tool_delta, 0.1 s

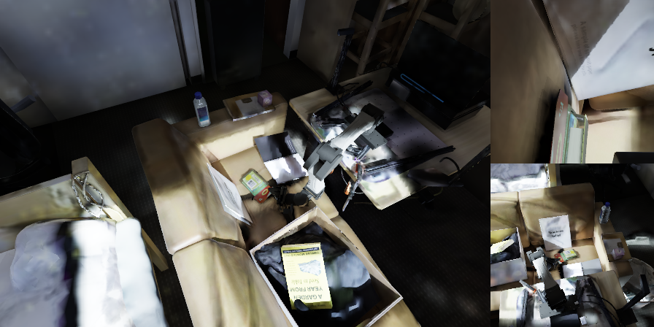R 129 1153 668, -91 34 25, -34 -94 7, 29. Camera 877, 0 81 59, 100 0 0

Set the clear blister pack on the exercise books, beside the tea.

R500500500500500500499
